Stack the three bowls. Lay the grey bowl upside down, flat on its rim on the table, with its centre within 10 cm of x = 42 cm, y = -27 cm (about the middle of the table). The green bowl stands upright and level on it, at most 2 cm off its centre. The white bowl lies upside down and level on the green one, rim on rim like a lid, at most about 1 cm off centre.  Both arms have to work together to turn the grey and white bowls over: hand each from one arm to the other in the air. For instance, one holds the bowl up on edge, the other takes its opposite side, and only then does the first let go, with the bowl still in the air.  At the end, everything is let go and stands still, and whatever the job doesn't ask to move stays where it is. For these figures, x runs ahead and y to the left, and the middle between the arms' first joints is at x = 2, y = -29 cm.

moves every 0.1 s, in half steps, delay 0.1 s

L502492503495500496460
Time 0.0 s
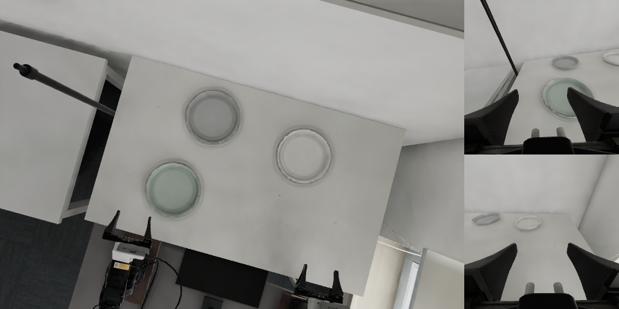C588 R569779174520527594598502479088 L427779217519527594597511478089

L506486505488500494460
L513472518477498490460
L521452529471498484471
L534438552466496478484
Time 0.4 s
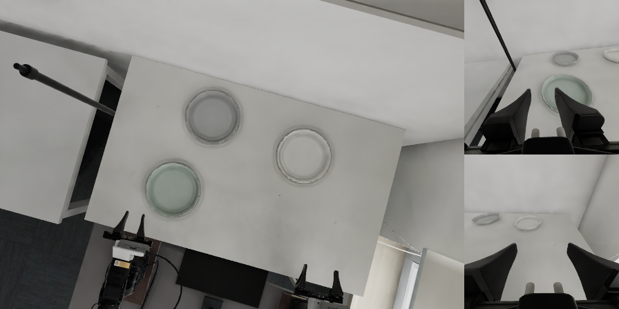C588 R569779174520527594598502479088 L428780217519536591597507477036

L543440571461494474495
L549454593455490473500
L554462607454488472500
L558480619454484472500
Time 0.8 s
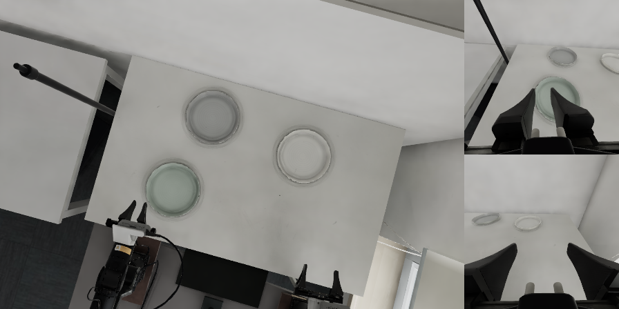C588 R569779174520527594598502479088 L434774228520556580598492481026

L560494627453482473500
L559512630451482474500
L561520629451482474500
L562528623453480473500
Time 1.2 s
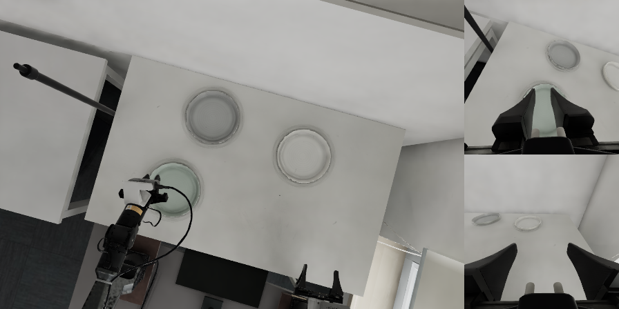C588 R569779174520527594598502479088 L442776245521573565597479493026

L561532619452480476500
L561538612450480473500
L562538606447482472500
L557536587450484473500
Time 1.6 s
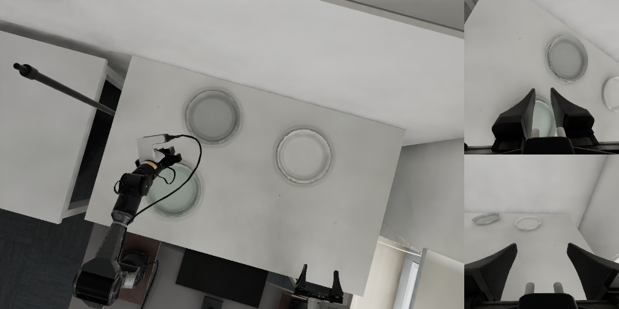C588 R569779174520527594598502479088 L452789269524588540594468514026

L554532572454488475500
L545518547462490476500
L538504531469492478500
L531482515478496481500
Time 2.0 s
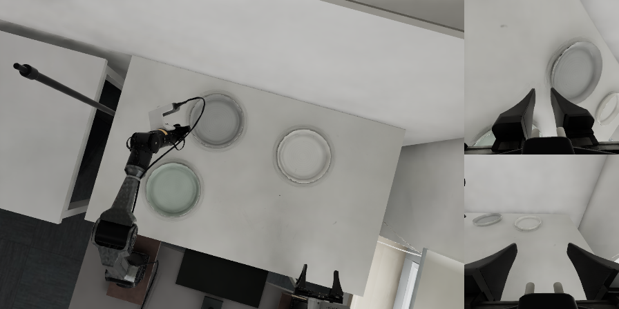C588 R569779174520527594598502479088 L459804283529594519589466530026

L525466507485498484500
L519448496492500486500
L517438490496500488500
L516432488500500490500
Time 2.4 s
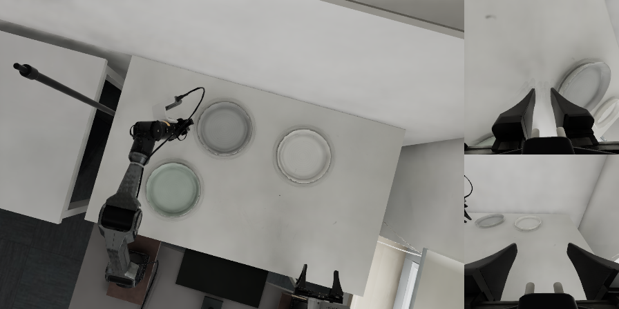C588 R569779174520527594598502479088 L460810286532594512587466535026

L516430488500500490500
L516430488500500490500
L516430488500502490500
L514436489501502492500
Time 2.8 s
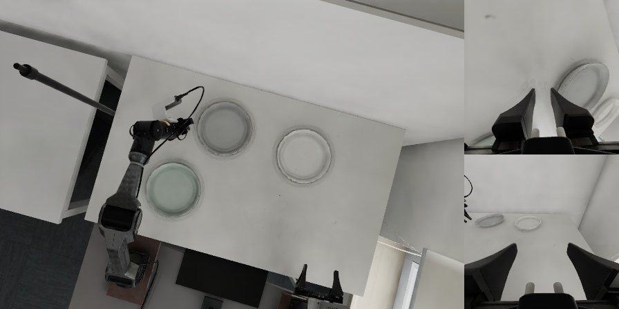C588 R569779174520527594598502479088 L461808286533594512587465536026

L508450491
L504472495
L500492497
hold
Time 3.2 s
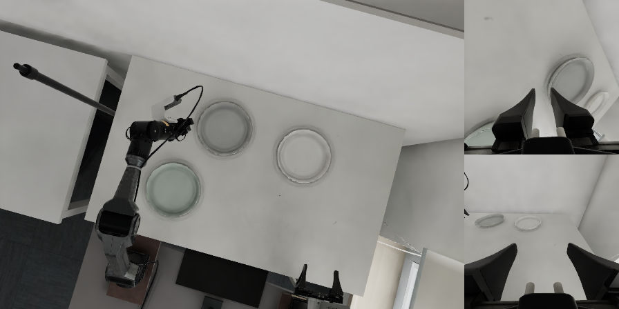C588 R569779174520527594598502479088 L462801285536592512586462535026

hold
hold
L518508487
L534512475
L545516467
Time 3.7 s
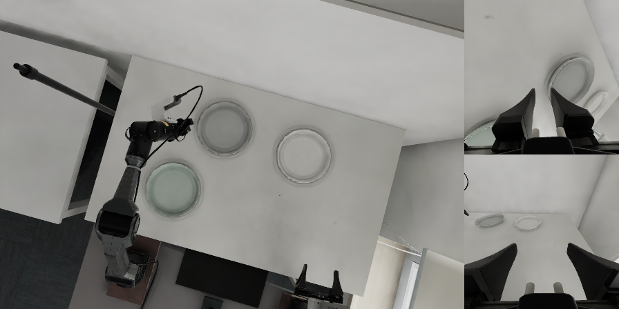C588 R569779174520527594598502479088 L463801284536593511586462535026

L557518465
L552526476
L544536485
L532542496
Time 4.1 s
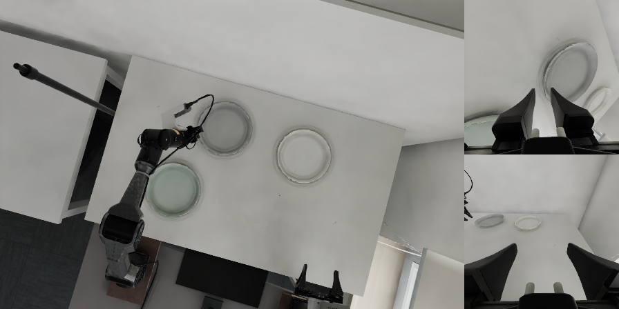C588 R569779174520527594598502479088 L470804279536593510586462535026

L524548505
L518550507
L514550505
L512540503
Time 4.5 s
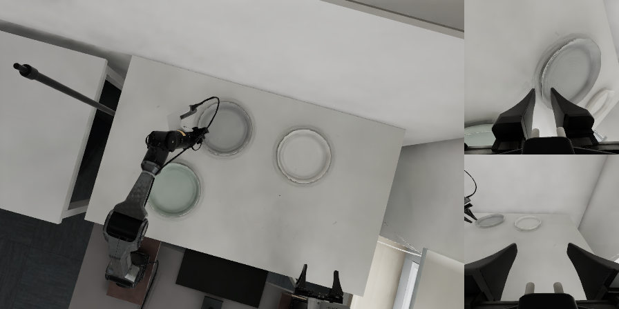C588 R569779174520527594598502479088 L474808279537592512585462535026

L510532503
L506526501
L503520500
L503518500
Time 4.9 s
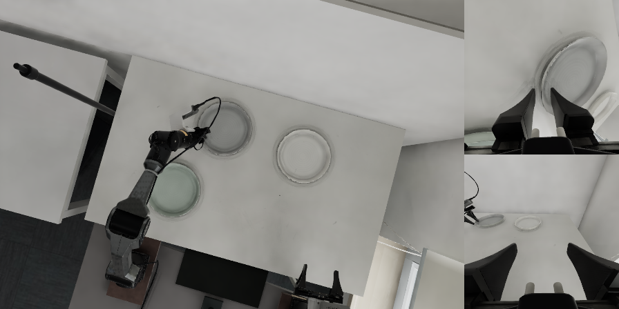C588 R569779174520527594598502479088 L475811279537592512585462536026

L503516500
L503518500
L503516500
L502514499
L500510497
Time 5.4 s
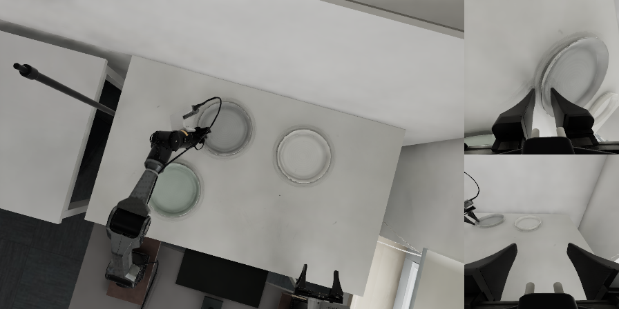C588 R569779174520527594598502479088 L475812279537592512585462536026

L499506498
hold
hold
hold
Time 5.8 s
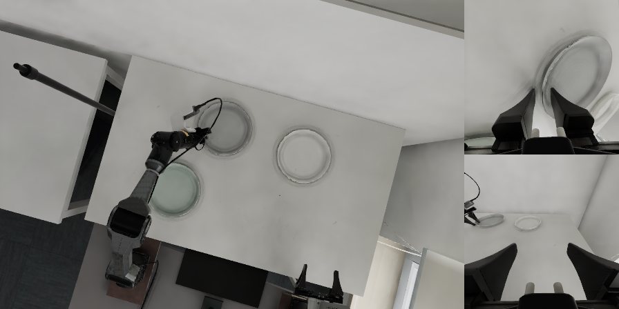C588 R569779174520527594598502479088 L475813279536592512585462536026

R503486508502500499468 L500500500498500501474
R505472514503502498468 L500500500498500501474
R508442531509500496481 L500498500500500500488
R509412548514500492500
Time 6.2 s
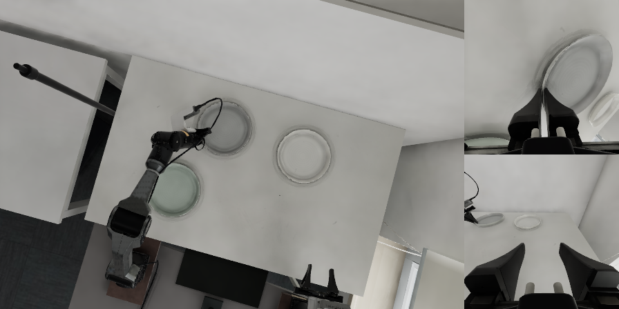C588 R569780174519528594598502479060 L475813279536593512585462536003

R500382574523492490500 L500480500
R492368593526486488500 L501464502
R475378611526478491500 L506438495500510497498
R465390621525472494500 L516412491504518492498
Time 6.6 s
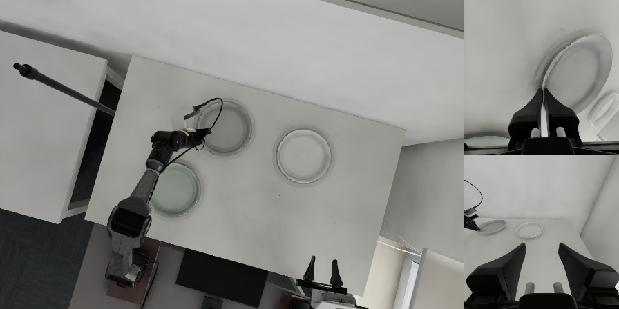C588 R569769185516525595598501483057 L475813279535593510586463535003

R449414625523464500500 L531412485511536484498
R435430628522456509500 L544422479518550477498
R419454622516448515500 L555438477521556472498
R413468617513446520500 L557446475525558469498
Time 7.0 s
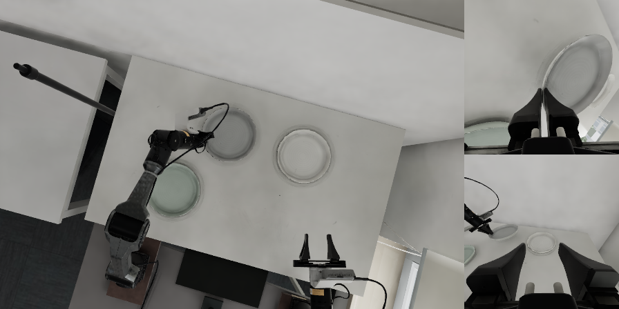C588 R561762205497521598600504502057 L480804276543590506589457516003

R408490604509446528500 L555446477528556467498
R408500594506446535500 L555446477528554464498
R415506573505450536500 L552444479531550462498
R423506557502454536500 L552440479533548461498
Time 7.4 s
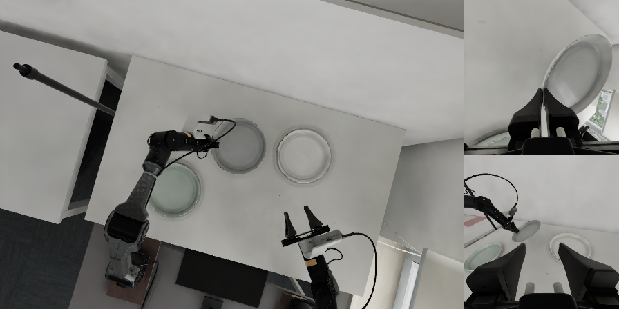C588 R549768220469523592595519527057 L487800273555583503583446485003

R438494544504464529500 L550438483536544461498
R449484538508474524500 L551434485539542459498
R466468535512486513500 L548432487541538457498
R477456532516494508500 L546430491542536456498
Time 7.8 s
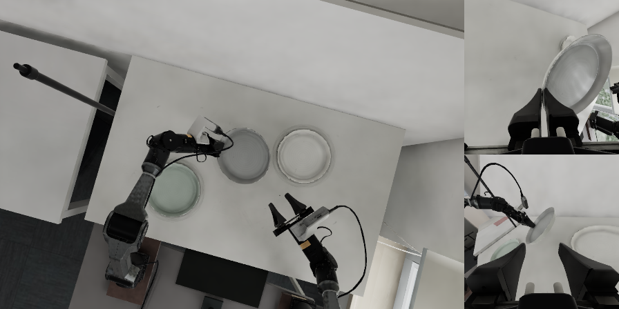C588 R537778227445522581581539544057 L494796271570571502562440450003

R489446526517500502500 L541428495545532457498
R497442520518502501500 L540428497545528457498
R505442516518504501500 L537428500548524457498
R508444517517504502500 L534426502548522457498
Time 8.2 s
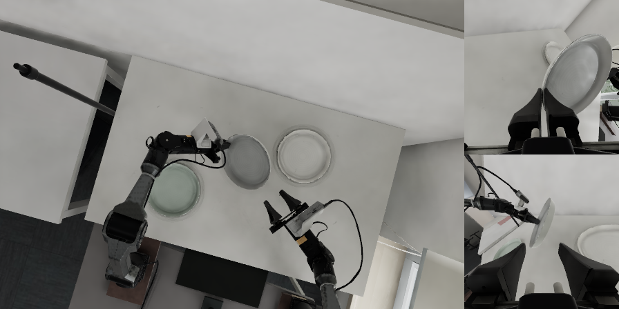C588 R534779229442521579579541547057 L499791271581558505542448426003

R506444515518504501500 L528428504545516459498
R506444515518504501500 L523430508541512462498
R506450511516502501500 L518434504534510465498
R502462506513502500500 L515438504529508469498
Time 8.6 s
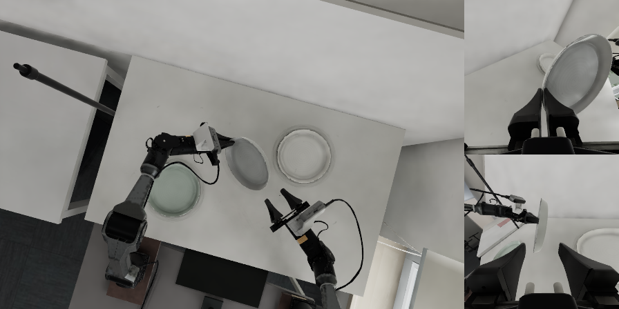C588 R534777230443519580579540547057 L502787272588547510529464411003

R502476503507500500500 L513444500520506473498
R503490500 L512448496511504474498
L511452494503504478498
L510456493499504478498
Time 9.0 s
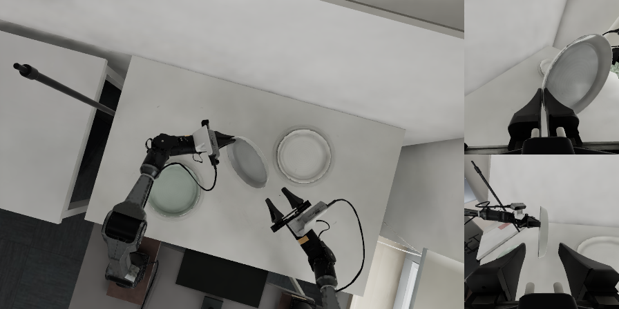C588 R534772231443515581579538548057 L503784274590540514525477406003

L510456493497504480498
L510456493496504478498
L508456491494502479498
L508460491496504481498
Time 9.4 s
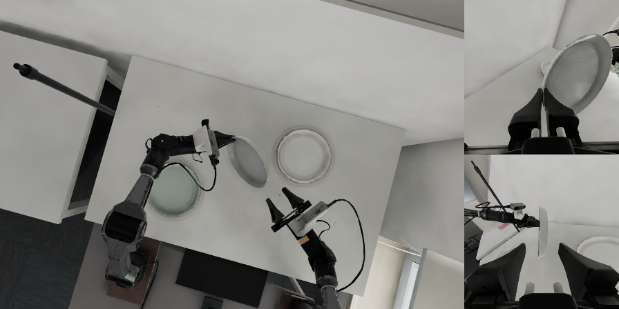C588 R535772231444515581579537548057 L503783274591538515525477406003

L507470490498504487498
L504478489498504491498
L504486492
L502490496
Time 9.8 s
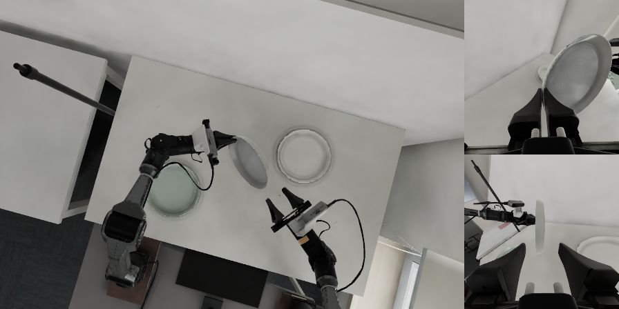C588 R535772231443515581579537548057 L504780274594533513522474406003

L500494497
L500496497
hold
hold
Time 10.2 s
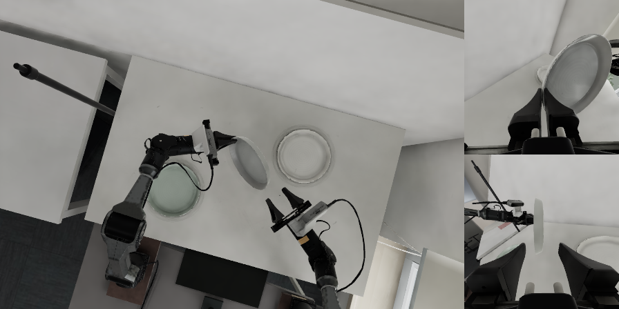C588 R535772231443515581579538548057 L504779273594532513522474406003

hold
hold
R482502513500500503489
R465504523500500503489
R461506534500500503494
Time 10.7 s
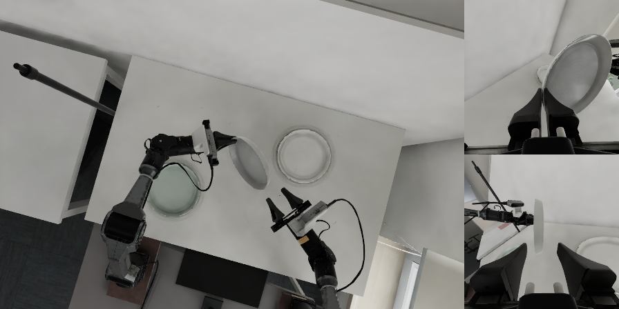C588 R534772232443514581579538549050 L504779273594532513522474406003

R466514538
R479518536
R485518531495504496500
R488516524496502495500
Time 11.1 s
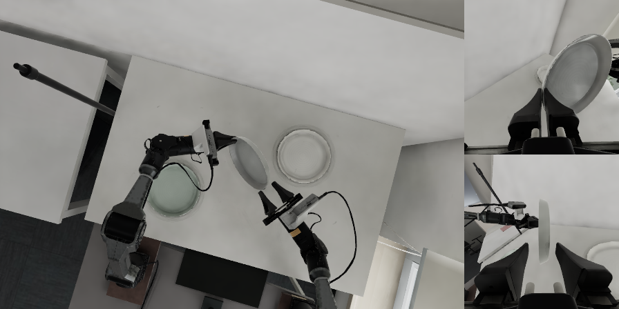C588 R528772237442512581577539550047 L504779273594532513522474406003

R490514517
R494512512
R498510507
R499510506
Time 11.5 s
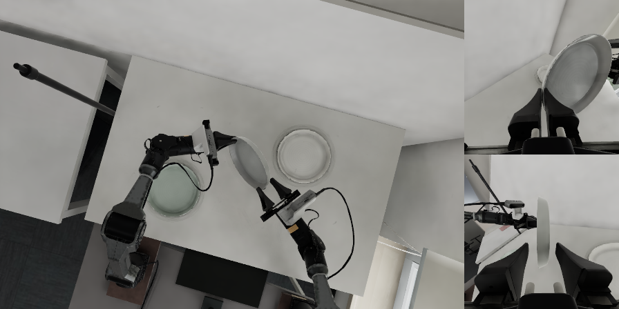C588 R526772239442513580578539550047 L504779273594532513522474406003

R498510504
R498510504
R500508503
R500504503
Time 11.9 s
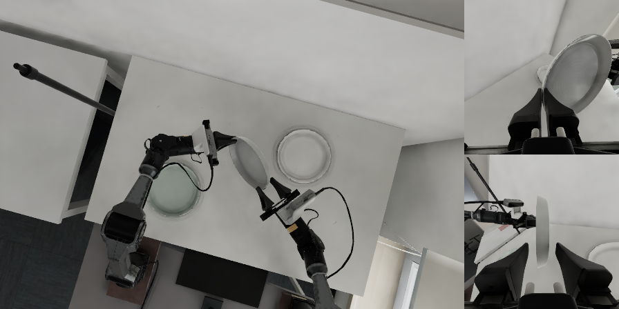C588 R526773239443514581578538549047 L504779273594532513522474406003

hold
hold
hold
R500500500500500500460
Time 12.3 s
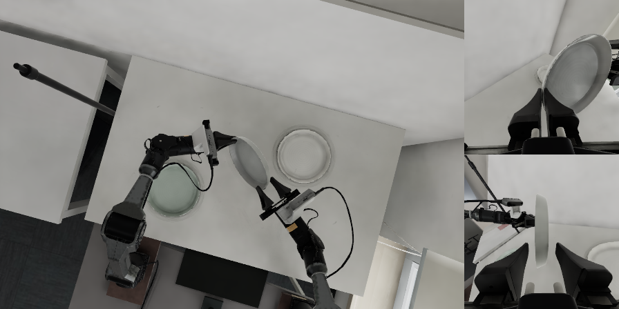C588 R526774240443515581579538549047 L504779273594532513522474406003

R500500500500500500460
R500500500500500500468
R500500500500500500479
R500500500500500500479
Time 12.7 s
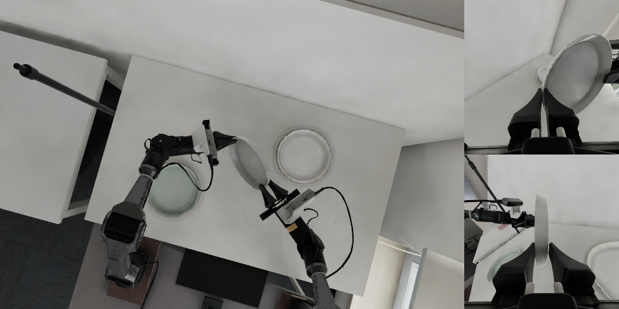C588 R526774240443515581579538549022 L504779273594532513522474406003

R500500500500500500479
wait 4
L500500500500500500524
L500500500500500500524
L490498500500500500516
R499490498 L482500499
R499488498 L468498494
